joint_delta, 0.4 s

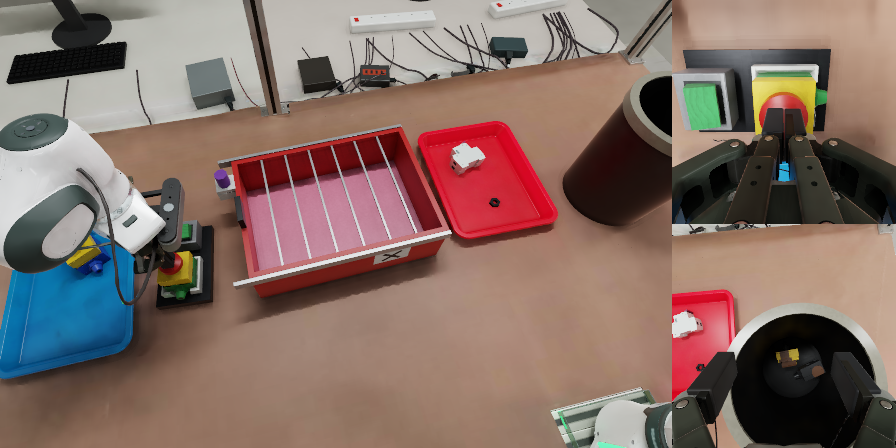R joints -115 72 114 -126 -74 110 25, 543 -770 359, 50 -6 -86, -11 -99 0, 82. L joints -9 15 -18 -124 6 138 62, 498 262 125, 0 -1 -100, -100 8 0, 0. Camera 143 -7 790, 47 -10 -88, -22 -98 -1

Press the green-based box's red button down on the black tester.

R500500500500500500500501 L504477497498491482505540
